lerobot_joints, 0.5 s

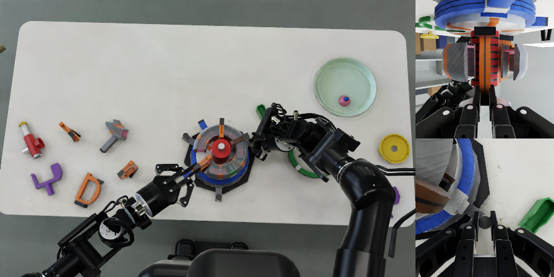R joints 81 -10 -40 52 -87 9 27, 431 -93 46, 17 42 -89, 92 -39 -1, 18. L joints 5 30 -47 -107 -33 -3 7, 313 73 166, 63 -73 -26, 76 65 -1, 12. Camera 140 29 1358, 21 1 -98, 5 -100 0
{"right_j1.pos": 81.4, "right_j2.pos": -9.7, "right_j3.pos": -39.8, "right_j4.pos": 52.0, "right_j5.pos": -87.2, "right_j6.pos": 8.5, "right_j7.pos": 26.8, "right_grip.pos": 21, "left_j1.pos": 4.7, "left_j2.pos": 29.9, "left_j3.pos": -46.9, "left_j4.pos": -107.4, "left_j5.pos": -32.7, "left_j6.pos": -3.4, "left_j7.pos": 7.2, "left_grip.pos": 14}

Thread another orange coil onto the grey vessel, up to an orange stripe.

{"right_j1.pos": 81.4, "right_j2.pos": -9.7, "right_j3.pos": -39.8, "right_j4.pos": 52.0, "right_j5.pos": -87.2, "right_j6.pos": 8.5, "right_j7.pos": 26.8, "right_grip.pos": 20, "left_j1.pos": 4.1, "left_j2.pos": 29.0, "left_j3.pos": -46.4, "left_j4.pos": -106.4, "left_j5.pos": -32.1, "left_j6.pos": -3.4, "left_j7.pos": 7.1, "left_grip.pos": 0}
